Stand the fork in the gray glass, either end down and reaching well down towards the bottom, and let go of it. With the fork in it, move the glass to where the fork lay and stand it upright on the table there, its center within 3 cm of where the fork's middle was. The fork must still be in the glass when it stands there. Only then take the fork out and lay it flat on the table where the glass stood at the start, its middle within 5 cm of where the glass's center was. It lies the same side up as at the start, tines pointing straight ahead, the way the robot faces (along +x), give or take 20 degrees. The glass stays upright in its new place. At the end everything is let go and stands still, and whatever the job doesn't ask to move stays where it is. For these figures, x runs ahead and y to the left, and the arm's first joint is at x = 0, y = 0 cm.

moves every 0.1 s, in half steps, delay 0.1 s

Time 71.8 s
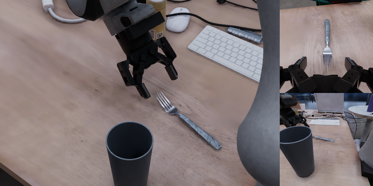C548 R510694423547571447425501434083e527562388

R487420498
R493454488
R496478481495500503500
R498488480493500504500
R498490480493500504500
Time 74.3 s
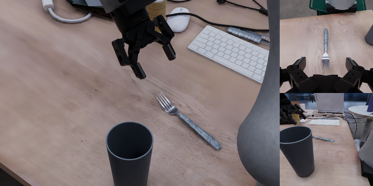C548 R509681423547571447425499434085e529556383

R499504503
R499504503
R499504503
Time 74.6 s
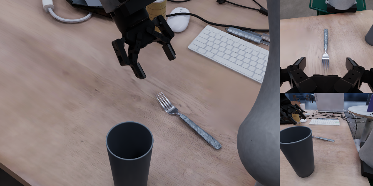C548 R508681423547571447425499434085e529556383

R499504503
done
